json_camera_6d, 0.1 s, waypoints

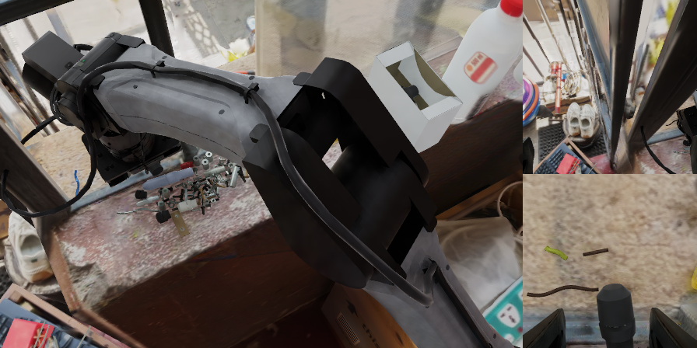R -164 -23 670, -8 22 97, 86 -48 18, 53. L -321 -9 355, -21 -47 86, 97 -23 11, 98. Camera 616, 0 -45 -89
{"right": {"position": [-0.164, -0.023, 0.670], "rotation": [-0.504, -0.851, 0.149, 0.860, -0.479, 0.177], "gripper": 0.053}, "left": {"position": [-0.321, -0.009, 0.355], "rotation": [-0.139, -0.853, -0.504, 0.967, -0.226, 0.115], "gripper": 0.098}}

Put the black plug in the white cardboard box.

{"right": {"position": [-0.162, -0.016, 0.679], "rotation": [-0.504, -0.851, 0.148, 0.860, -0.478, 0.177], "gripper": 0.049}, "left": {"position": [-0.321, -0.009, 0.355], "rotation": [-0.139, -0.852, -0.504, 0.967, -0.225, 0.115], "gripper": 0.098}}
